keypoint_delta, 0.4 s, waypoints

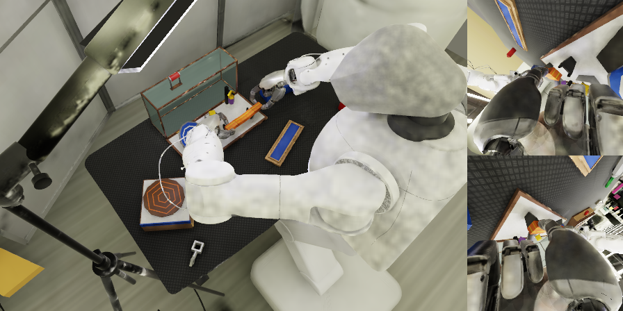R 99 963 809, -34 87 -36, 68 -4 -73, 24, tips -39 -81 197, -37 -111 198, -18 -77 99, 1 -78 93, 19 -85 82. L -18 962 702, 57 76 31, -56 8 82, 25, tips -46 81 196, -45 114 197, -21 74 101, -1 77 95, 18 83 84. Camera 1043, 0 86 52, 100 0 0

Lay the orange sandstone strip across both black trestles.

R494500502515500484483501518t500500500 L492501505515497477486501518
